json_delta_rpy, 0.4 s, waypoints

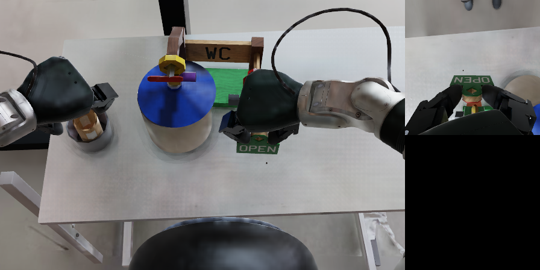R 310 -57 142, 0 -1 -100, 4 100 0, 24, tips -14 70 131, -14 103 128, -50 44 61. L 332 215 163, 2 -1 -100, 50 -87 2, 52, tips 31 54 123, 34 116 129, 53 42 46. Camera -8 5 766, 46 3 -89, 1 -100 -3

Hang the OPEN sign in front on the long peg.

{"right": {"position": {"x": 2.9, "y": 4.6, "z": 5.9}, "rotation": {"roll": 1.1, "pitch": -0.4, "yaw": -0.1}, "grip": 0.00, "middle": {"middle_x": 0.0, "middle_y": 0.0, "middle_z": -0.1}}, "left": {"position": {"x": 0.1, "y": 0.0, "z": 0.0}, "rotation": {"roll": 0.0, "pitch": 0.0, "yaw": -0.1}, "grip": 0.61, "thumb": {"thumb_x": -0.1, "thumb_y": 0.2, "thumb_z": 0.0}}}
